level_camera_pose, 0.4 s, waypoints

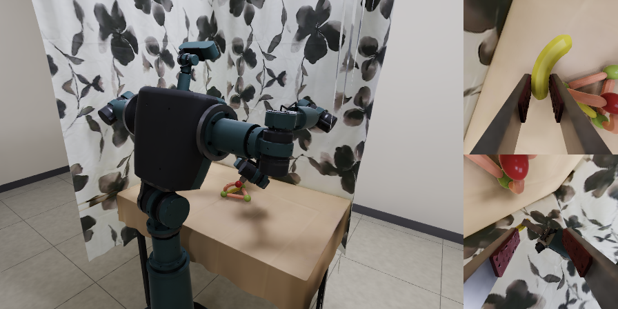R 64 500 1172, -16 25 95, -77 -64 4, 46. L 90 538 1306, 35 94 1, -19 9 -98, 17. Camera 656, 0 34 94, 100 0 0
R516625543484525595423436504046 L522635577535594501481509402017

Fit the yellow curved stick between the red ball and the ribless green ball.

L522633571543590494441523423004
